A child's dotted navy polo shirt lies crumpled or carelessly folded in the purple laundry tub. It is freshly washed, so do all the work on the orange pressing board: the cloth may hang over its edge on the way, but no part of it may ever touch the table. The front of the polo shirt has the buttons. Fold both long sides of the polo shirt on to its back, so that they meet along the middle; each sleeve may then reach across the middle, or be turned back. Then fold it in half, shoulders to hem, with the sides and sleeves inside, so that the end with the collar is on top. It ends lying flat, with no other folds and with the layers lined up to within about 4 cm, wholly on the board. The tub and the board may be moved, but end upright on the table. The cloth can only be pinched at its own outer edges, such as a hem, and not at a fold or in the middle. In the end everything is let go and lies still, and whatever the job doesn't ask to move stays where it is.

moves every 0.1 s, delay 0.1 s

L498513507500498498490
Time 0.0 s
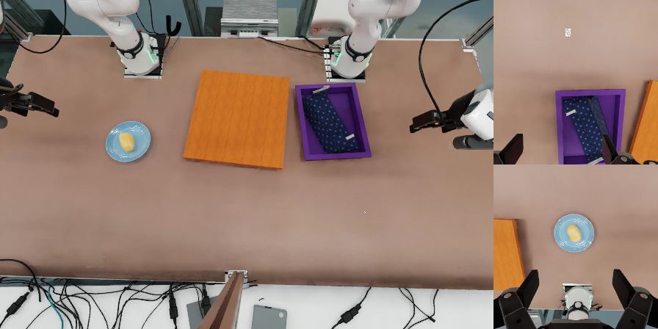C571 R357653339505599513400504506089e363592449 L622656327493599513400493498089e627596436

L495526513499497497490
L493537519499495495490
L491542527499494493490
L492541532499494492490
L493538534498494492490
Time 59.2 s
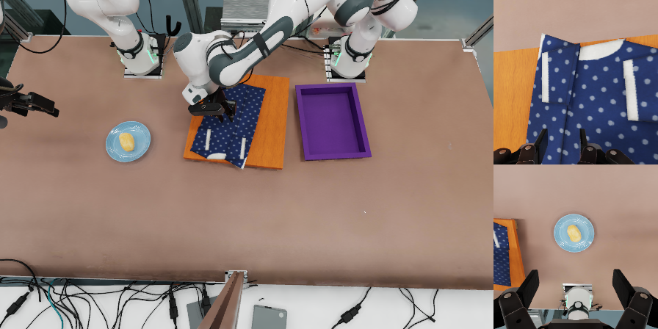C571 R357653339505599513400504506089e363592449 L478719370522596483404524513040e569629429

L479499490505501514500
L476504489505501514500
L472504488505502514500
L480504491504502510500
L481503491503502508500
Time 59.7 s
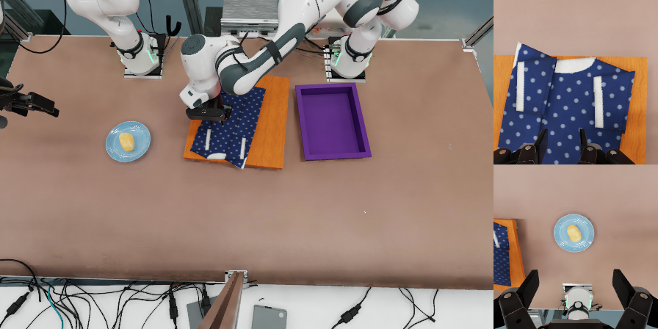C571 R357653339505599513400504506089e363592449 L469718365504599488401505511040e572628425

L480503492503502508500
L479502493503503508500
L481502493503503507500
L484503493502503506500
L486503494502503505500
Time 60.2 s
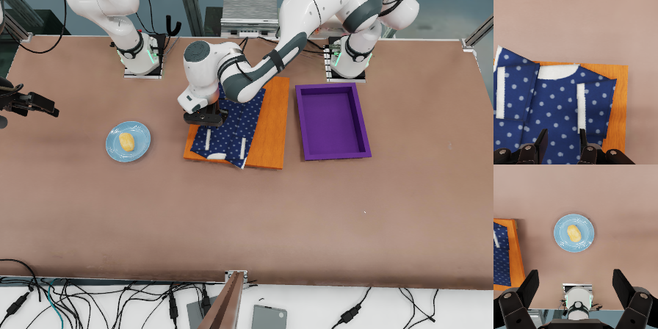C571 R357653339505599513400504506089e363592449 L464718362495599490401496509040e572630423

L487503495502503505500
L487502496502503505500
L487502495502503505500
L490502497501503503500
L493503498501503502500
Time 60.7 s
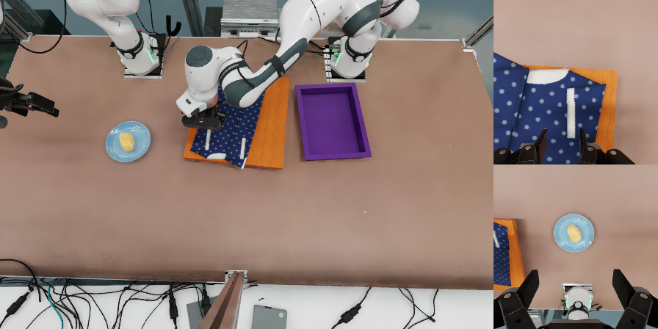C571 R357653339505599513400504506089e363592449 L460717360490599492401491509040e572632421

L494503500501503501500
L495503501501504501500
L496503501500504501500
L497503501500504501500
L497502501
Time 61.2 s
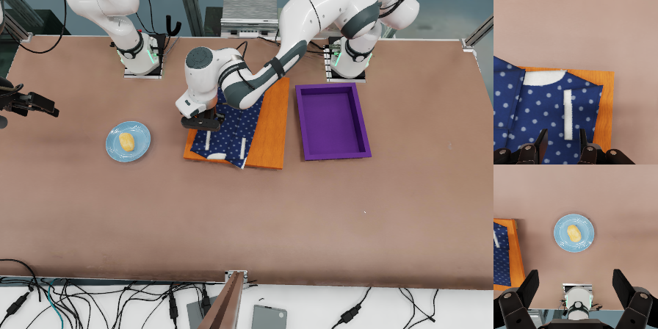C571 R357653339505599513400504506089e363592449 L460718360489599492401490510040e572633421

L498502501
hold
hold
hold
hold
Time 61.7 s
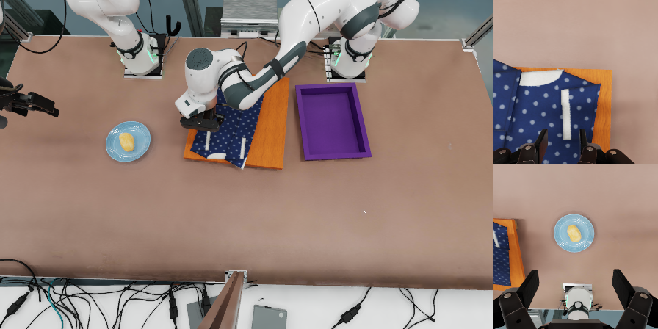C571 R357653339505599513400504506089e363592449 L459718360488599492401489512040e571634421

L499514501501499499500
L498529501501498499500
L497538501501497499500
L496542501501496499500
L496538500500496499500
L496531499499495499500
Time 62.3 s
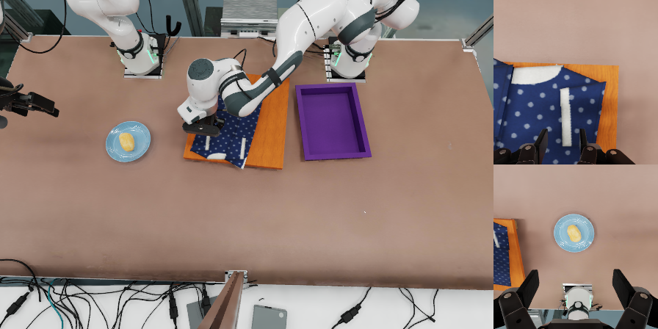C571 R357653339505599513400504506089e363592449 L459730361489599495401489511040e570638419

L496523498498495499500
L497516497498496498500
L498512497497496498500
L499510496497497498500
L500510497497497498500
